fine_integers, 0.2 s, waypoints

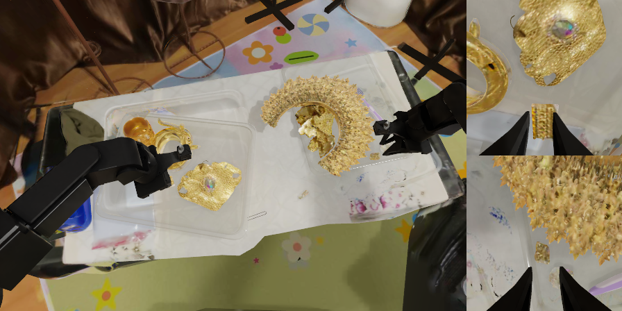R 697 -258 51, 1 32 -95, 100 8 3, 27. L 589 289 92, 11 -18 -98, -92 -38 -4, 23. Base. Camera 351 78 735, 43 7 -90, 3 -100 -6
69704,-25784,5115,-19691,-21345,-3554,2748,58950,28941,9195,25262,-16974,2922,2292,0,0,0

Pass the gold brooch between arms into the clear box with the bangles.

69870,-25555,4830,-19583,-21584,-3502,2830,59308,31216,8286,25634,-16500,2972,988,0,0,0
